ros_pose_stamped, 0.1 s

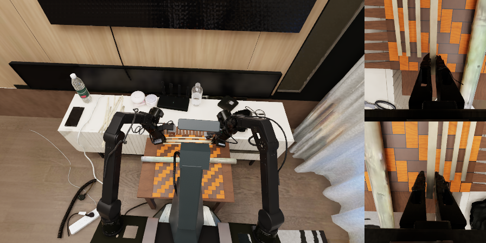R 382 -124 85, -1 39 -92, 100 3 0, 9. L 371 147 87, 3 -38 -93, -100 -8 0, 7. Camera -147 26 1049, 56 3 -83, 6 -100 1
right_pose: {position: {x: 0.3821, y: -0.1243, z: 0.0847}, orientation: {x: -0.682, y: -0.704, z: -0.139, w: 0.141}}
right_gripper: {position: 0.0091}
left_pose: {position: {x: 0.3709, y: 0.1471, z: 0.0869}, orientation: {x: 0.720, y: -0.666, z: 0.142, w: 0.130}}
left_gripper: {position: 0.0074}

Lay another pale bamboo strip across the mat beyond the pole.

right_pose: {position: {x: 0.3825, y: -0.1242, z: 0.0847}, orientation: {x: -0.685, y: -0.702, z: -0.139, w: 0.141}}
right_gripper: {position: 0.0000}
left_pose: {position: {x: 0.3710, y: 0.1471, z: 0.0868}, orientation: {x: 0.720, y: -0.666, z: 0.143, w: 0.131}}
left_gripper: {position: 0.0000}
